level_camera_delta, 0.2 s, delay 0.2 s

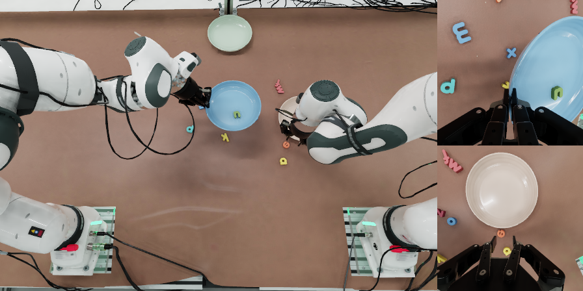R 262 976 356, 2 100 0, 85 -1 -52, 44. L -61 888 462, 46 89 -1, 89 -46 -1, 5. Camera 1044, -2 94 33, 100 2 0

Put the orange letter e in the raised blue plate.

R483506505500499502500 L500500500500500500495
